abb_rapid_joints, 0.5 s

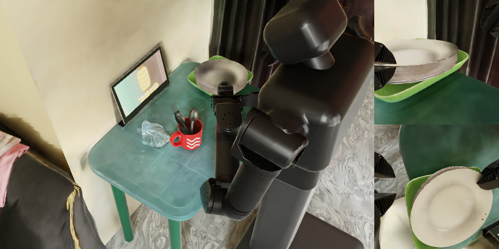R joints 46 -43 -44 -123 2 6 72, 293 -413 99, 38 43 -82, 91 -32 25, 22. L joints -13 12 -57 -107 -76 5 -40, 367 -206 72, 50 -72 -48, -29 38 -88, 2. Camera -160 805 1138, 37 -55 -75, -83 -56 0
T_ROB_R: MoveAbsJ [46.1,-42.9,-44.2,-122.8,1.8,6.5,72.3], vmax, fine, tool0;
T_ROB_R: g_MoveTo 21.9;
T_ROB_L: MoveAbsJ [-13.3,12.3,-56.9,-107.4,-76.2,4.8,-40.4], vmax, fine, tool0;
T_ROB_L: g_MoveTo 2.4;

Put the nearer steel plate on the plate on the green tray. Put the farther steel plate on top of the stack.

T_ROB_R: MoveAbsJ [44.1,-44.7,-42.6,-122.7,0.8,11.1,72.2], vmax, fine, tool0;
T_ROB_R: g_MoveTo 22.5;
T_ROB_L: MoveAbsJ [-26.3,4.9,-61.0,-104.4,-71.1,11.0,-70.2], vmax, fine, tool0;
T_ROB_L: g_MoveTo 21.8;
